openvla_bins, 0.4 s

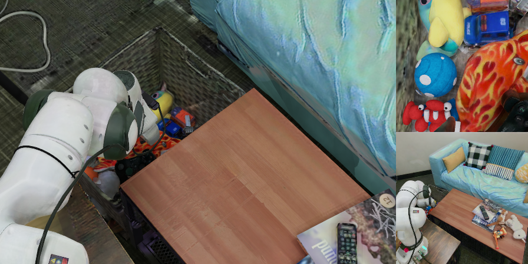R -191 3 1815, 2 40 92, 70 65 -30, 79. Camera 1310, 0 -51 -86

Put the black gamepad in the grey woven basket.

128 82 45 115 126 130 254
